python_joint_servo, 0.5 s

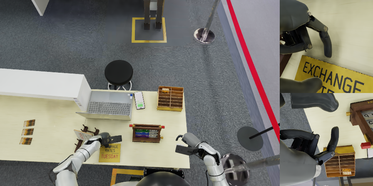R joints -10 -28 10 -114 24 48 11, 345 -176 248, -1 64 -76, 100 1 0, 31, tips 69 92 120, 66 123 143, 46 91 76, 21 106 83, 1 113 79. L joints -35 30 -63 -61 -5 -17 19, 368 276 32, -38 -25 -89, -89 -17 43, 35, tips 60 -104 106, 57 -139 125, 32 -104 59, 13 -114 66, -8 -116 61. Camera 71 36 1385, 47 3 -88, 6 -100 0
right.servo_j([-0.171, -0.482, 0.183, -1.992, 0.414, 0.843, 0.190])
right.gripper.move(0.031)
right.move_thumb(0.069, 0.092, 0.120)
right.move_index(0.066, 0.123, 0.143)
right.move_middle(0.046, 0.091, 0.076)
right.move_ring(0.021, 0.106, 0.083)
right.move_little(0.001, 0.113, 0.079)
left.servo_j([-0.618, 0.525, -1.095, -1.058, -0.086, -0.305, 0.325])
left.gripper.move(0.035)
left.move_thumb(0.060, -0.104, 0.106)
left.move_index(0.057, -0.139, 0.125)
left.move_middle(0.032, -0.104, 0.059)
left.move_ring(0.013, -0.114, 0.066)
left.move_little(-0.008, -0.116, 0.061)

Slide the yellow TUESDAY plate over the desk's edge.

right.gripper.move(0.035)
right.move_thumb(0.068, 0.092, 0.119)
right.move_index(0.066, 0.122, 0.143)
left.servo_j([-0.574, 0.529, -1.103, -1.072, -0.100, -0.261, 0.323])
left.gripper.move(0.040)
left.move_thumb(0.060, -0.104, 0.105)
